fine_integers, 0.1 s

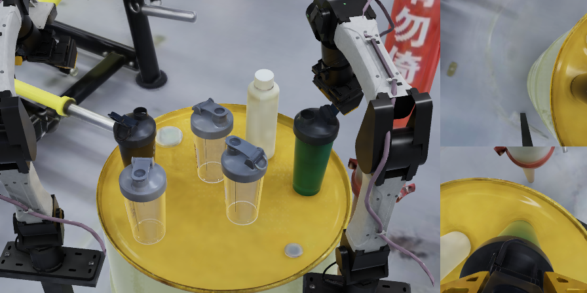R 289 -244 252, 26 -15 -96, -79 -60 -12, 32. L 271 357 310, 47 0 -88, 0 -100 0, 94. Camera -702 -127 1043, 72 9 -69, 12 -99 0
28939,-24436,25228,27594,-13914,4662,3181,27113,35680,30984,30445,49,7620,9400

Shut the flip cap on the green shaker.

28979,-23862,24308,26469,-13362,5596,2642,27116,35679,30990,30445,47,7625,9400
